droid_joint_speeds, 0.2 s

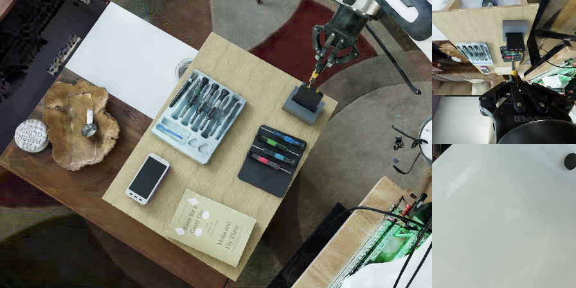R joints -71 48 34 -78 6 85 -138, 464 -334 485, -10 71 -70, -99 -12 2, 11. Camera 331 192 1643, 16 -17 -97, -74 -68 0

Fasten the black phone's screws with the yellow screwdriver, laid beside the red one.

[-0.18, -0.23, 0.00, -0.41, 0.26, 0.36, 0.17, 1.00]
